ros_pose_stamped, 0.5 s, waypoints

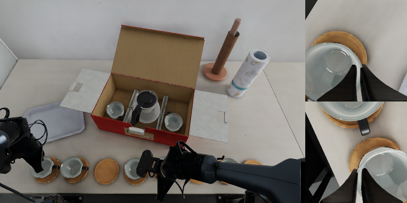R 110 -49 60, 4 9 -100, 94 -35 0, 5. L 170 415 59, -13 15 -98, 81 59 -2, 5. Camera 0 -1 718, 54 -1 -84, -1 -100 1
right_pose: {position: {x: 0.1096, y: -0.0489, z: 0.0596}, orientation: {x: -0.820, y: -0.570, z: -0.041, w: 0.028}}
right_gripper: {position: 0.0054}
left_pose: {position: {x: 0.1698, y: 0.4146, z: 0.0588}, orientation: {x: -0.451, y: -0.887, z: -0.037, w: 0.094}}
left_gripper: {position: 0.0054}

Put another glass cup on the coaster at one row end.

right_pose: {position: {x: 0.1085, y: -0.0515, z: 0.0577}, orientation: {x: -0.821, y: -0.570, z: -0.038, w: 0.025}}
right_gripper: {position: 0.0006}
left_pose: {position: {x: 0.1702, y: 0.4151, z: 0.0590}, orientation: {x: -0.457, y: -0.883, z: -0.040, w: 0.097}}
left_gripper: {position: 0.0000}
